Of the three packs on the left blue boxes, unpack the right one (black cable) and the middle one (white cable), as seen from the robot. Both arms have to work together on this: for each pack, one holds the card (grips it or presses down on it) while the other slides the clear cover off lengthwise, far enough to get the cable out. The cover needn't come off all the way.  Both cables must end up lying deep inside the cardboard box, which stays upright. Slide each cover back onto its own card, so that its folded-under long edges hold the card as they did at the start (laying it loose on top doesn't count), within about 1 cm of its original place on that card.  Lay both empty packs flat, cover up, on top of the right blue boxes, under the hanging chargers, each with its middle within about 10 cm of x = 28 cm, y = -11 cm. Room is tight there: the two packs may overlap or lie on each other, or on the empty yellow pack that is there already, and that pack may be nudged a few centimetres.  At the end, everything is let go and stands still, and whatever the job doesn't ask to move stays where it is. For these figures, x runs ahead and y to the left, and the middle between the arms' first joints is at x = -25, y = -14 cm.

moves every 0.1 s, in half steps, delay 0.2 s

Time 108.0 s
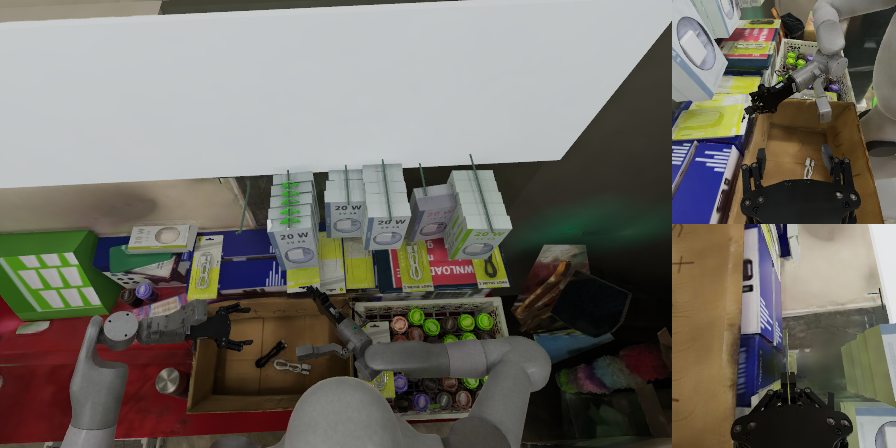C561 R472748331435514574498402517001e595733281 L442721298585550517519500402070e375710212

R500500500500500500540
R500500500500500500540
R500500500500500500532
R500500500500500500520
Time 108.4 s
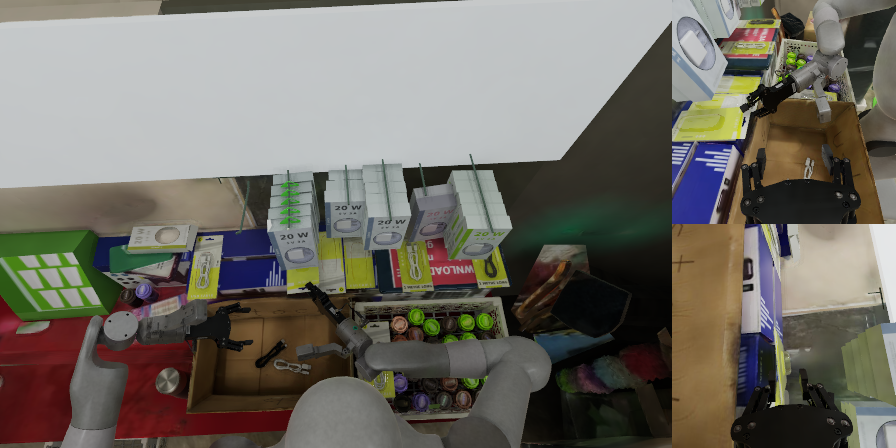C561 R472748331435514575498402517028e595734281 L442721298585550517519500402070e375710212

R500500500500500500510
hold
hold
hold
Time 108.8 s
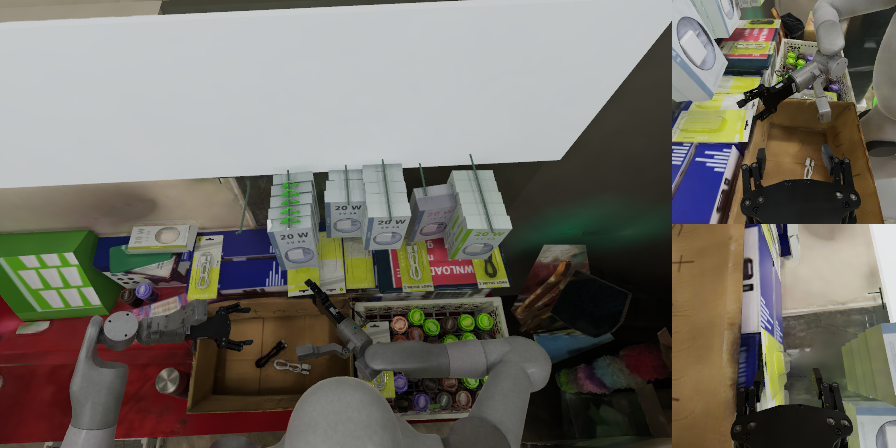C561 R472748331435514575498402517060e595733281 L442721298585550517519500402070e375710212

hold
R500504496488492499500
R499506490474484498500
R507492485480480498500
R508486479490480497500
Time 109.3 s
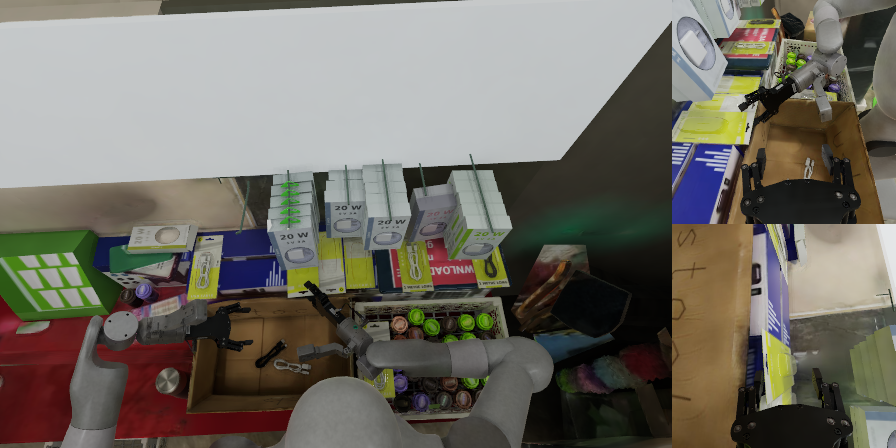C561 R472751330432521570496403525060e597732280 L442721298585550517519500402070e375710212

R510492479494482496500
R507490487496488500500
R514452475500480500500
R518414452502466500500
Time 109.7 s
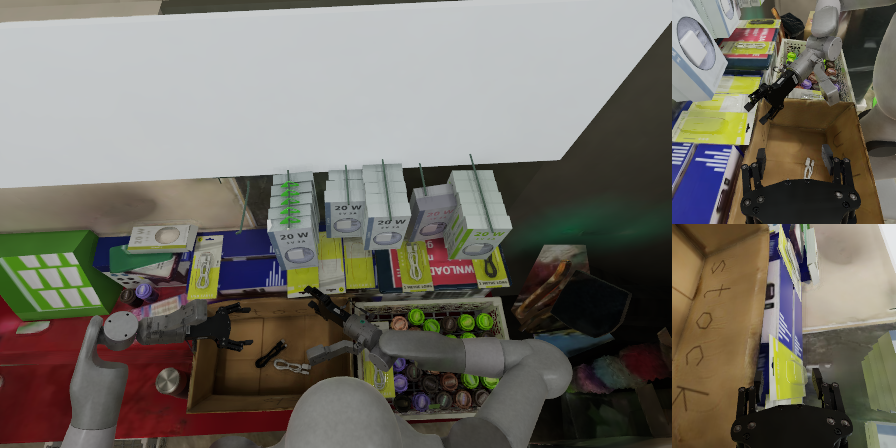C561 R473750325423528558490406533060e604726278 L442721298585550517519500402070e375710212

R518430474504480502500
R512470501
R502494500
R500494500
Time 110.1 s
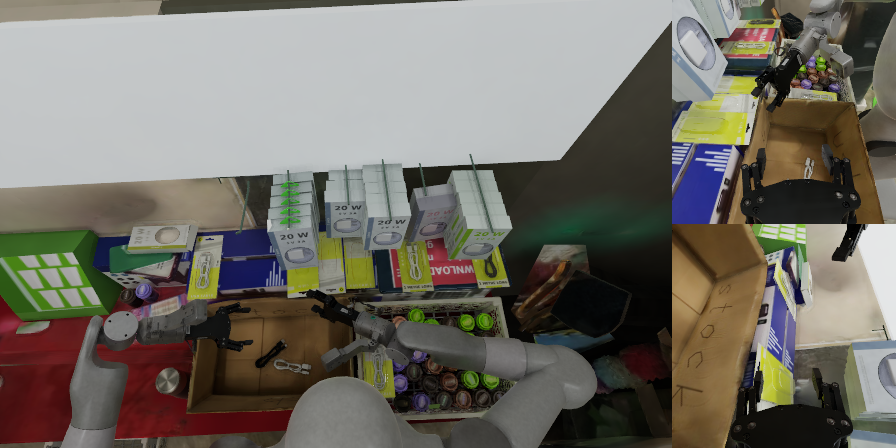C561 R475740319416528545486406532060e611719274 L442721298585550517519500402070e375710212

R498494500
R498494500
R498496500
hold
hold
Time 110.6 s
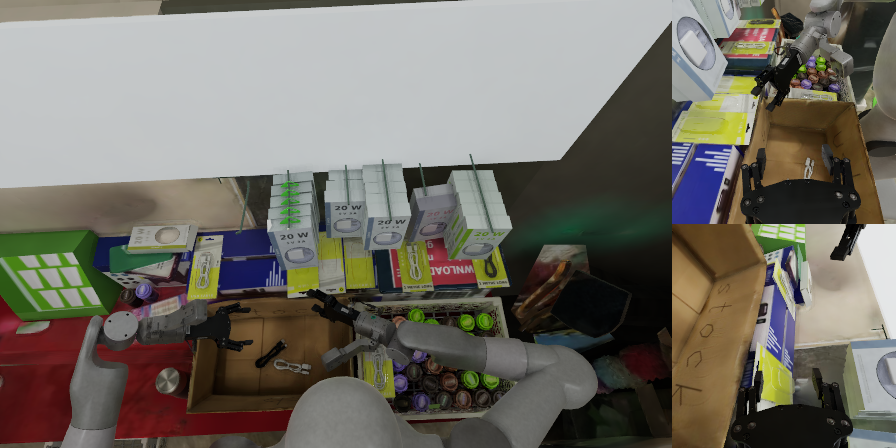C561 R475739320416528546486406532060e611719274 L442721298585550517519500402070e375710212

hold
hold
hold
hold
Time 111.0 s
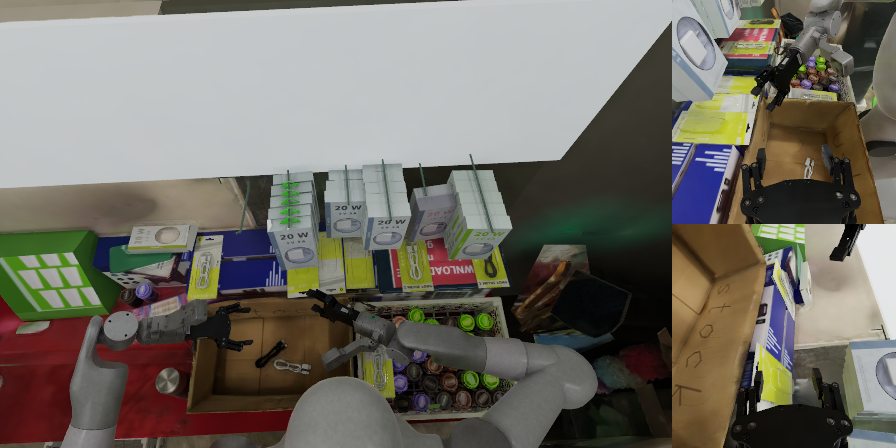C561 R475739319416528546486406531060e611719274 L442721298585550517519500402070e375710212

hold
hold
hold
hold
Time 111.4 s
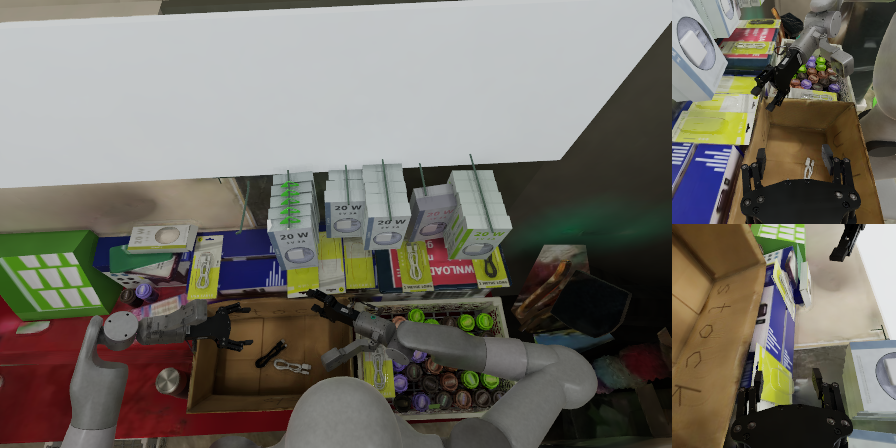C561 R475739319416528546486406531060e611719274 L442721298585550517519500402070e375710212

hold
hold
hold
hold
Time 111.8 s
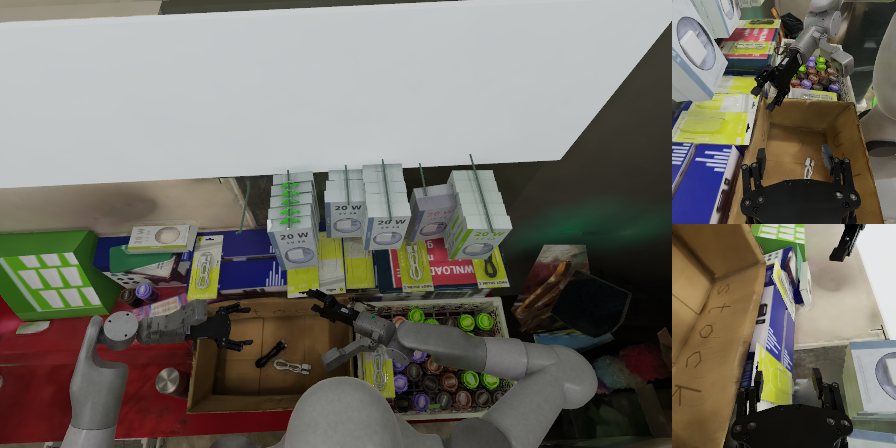C561 R475739319416528546486406531060e611719274 L442721298585550517519500402070e375710212

done
